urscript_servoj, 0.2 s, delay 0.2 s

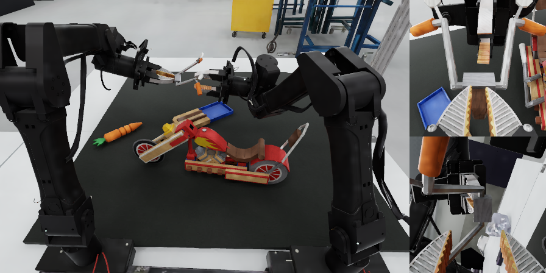R joints 23 121 71 68 -67 91, 402 40 261, 2 99 11, 25 10 -96, 39. L joints 1 109 96 -58 70 87, 404 137 274, 12 -94 -33, -97 -4 -26, 11. Camera -195 -3 566, 75 4 -66, 4 -100 -1
servoj([0.4000, 2.1197, 1.2383, 1.1794, -1.1654, 1.5918]) # right
rq_move(146) # right
servoj([0.0181, 1.8977, 1.6746, -1.0176, 1.2254, 1.5169]) # left
rq_move(223) # left

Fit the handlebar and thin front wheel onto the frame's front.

servoj([0.4285, 2.1421, 1.2863, 1.1239, -1.1382, 1.5574]) # right
rq_move(149) # right
servoj([0.0181, 1.8976, 1.6745, -1.0176, 1.2262, 1.5154]) # left
rq_move(255) # left
